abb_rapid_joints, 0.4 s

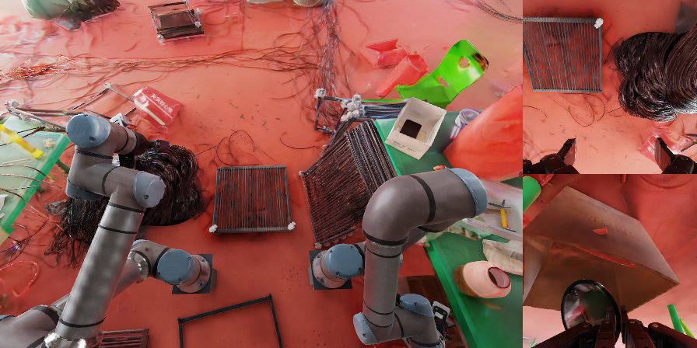R joints -83 -98 148 -117 -47 -120, -165 -641 360, 37 -65 -67, 87 49 1, 9. L joints 73 -127 111 -102 -82 -15, 368 364 717, 49 0 -87, -1 100 -1, 88. Camera -126 -25 1355, 50 1 -86, -3 -100 -3
T_ROB_R: MoveAbsJ [-82.6,-98.1,148.1,-116.9,-46.8,-120.2], vmax, fine, tool0;
T_ROB_R: g_MoveTo 8.7;
T_ROB_L: MoveAbsJ [72.8,-127.2,111.3,-101.7,-81.9,-15.4], vmax, fine, tool0;
T_ROB_L: g_MoveTo 87.6;

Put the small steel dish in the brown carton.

T_ROB_R: MoveAbsJ [-82.7,-86.5,152.9,-125.7,-33.7,-124.9], vmax, fine, tool0;
T_ROB_R: g_MoveTo 0.0;
